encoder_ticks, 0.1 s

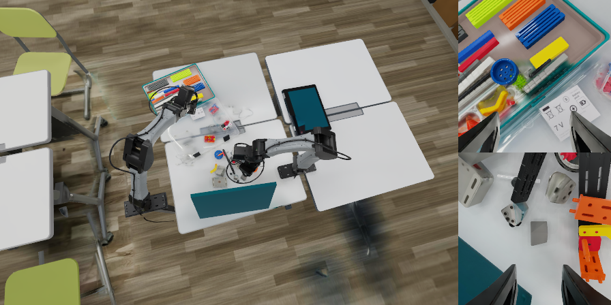R joints 74 86 56 -53 -14 38, 35 -130 85, -20 17 -96, 57 -78 -26, 41. L joints -39 123 101 -33 -16 -8, 454 90 121, 60 -14 -79, -39 -91 -14, 63. Camera -166 31 1160, 28 -9 -96, -23 -97 2
2892,3030,2682,1443,1891,2483,41,1604,3447,3197,1669,1871,1955,63

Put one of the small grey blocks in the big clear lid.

2900,3037,2653,1480,1895,2491,42,1604,3447,3197,1669,1871,1955,64
